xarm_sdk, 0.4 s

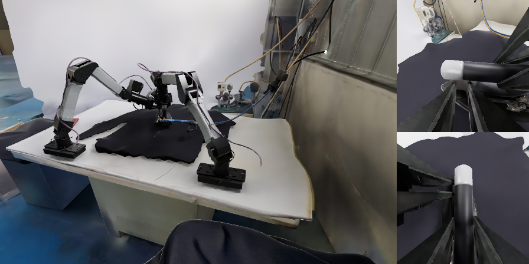R 413 28 137, 49 23 -84, 44 -90 1, 31. L 455 81 121, 48 -76 -45, -85 -53 0, 18. Camera -651 -476 595, 85 23 -48, 26 -97 0
right.set_servo_cartesian([413.0, 28.4, 136.8, 179.1, -32.5, 26.6])
right.set_gripper_position(293)
left.set_servo_cartesian([454.8, 80.6, 121.4, -179.9, -63.6, -57.8])
left.set_gripper_position(174)

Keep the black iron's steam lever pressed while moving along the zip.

right.set_servo_cartesian([428.2, 31.7, 155.5, 181.3, -33.1, 29.3])
right.set_gripper_position(0)
left.set_servo_cartesian([474.1, 75.9, 129.9, -178.1, -64.9, -60.0])
left.set_gripper_position(173)
